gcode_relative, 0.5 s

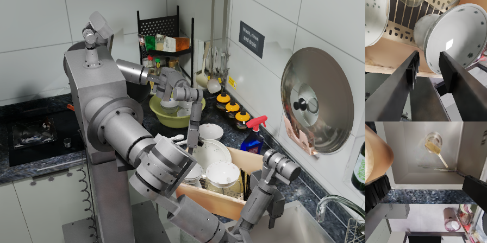R 429 -528 191, 6 1 -100, -1 -100 -1, 96. L 296 -101 185, -24 -24 -94, -37 -87 32, 26. Camera -254 -1394 1352, 31 77 -56, 93 -37 0

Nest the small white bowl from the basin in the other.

T2 G91 G1 X4.7 Y3.9 Z18.3 A0.0 B0.0 C0.0 S25.3
